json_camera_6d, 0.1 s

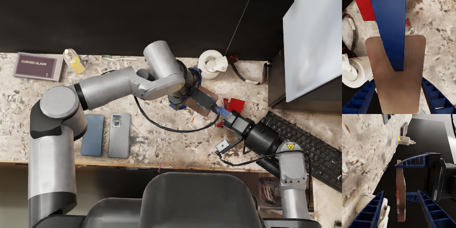R 117 -31 1043, -79 -51 34, -30 -17 -94, 63. L 65 -65 1065, 29 18 94, -54 84 1, 80. Camera 1164, 0 -19 -98
{"right": {"position": [0.117, -0.031, 1.043], "rotation": [-0.541, 0.841, 0.014, -0.295, -0.174, -0.939], "gripper": 0.063}, "left": {"position": [0.065, -0.065, 1.065], "rotation": [0.791, 0.506, -0.344, -0.537, 0.844, 0.007], "gripper": 0.080}}

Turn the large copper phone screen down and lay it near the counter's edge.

{"right": {"position": [0.117, -0.029, 1.045], "rotation": [-0.537, 0.844, 0.012, -0.298, -0.176, -0.938], "gripper": 0.064}, "left": {"position": [0.065, -0.065, 1.065], "rotation": [0.791, 0.507, -0.344, -0.537, 0.844, 0.009], "gripper": 0.059}}
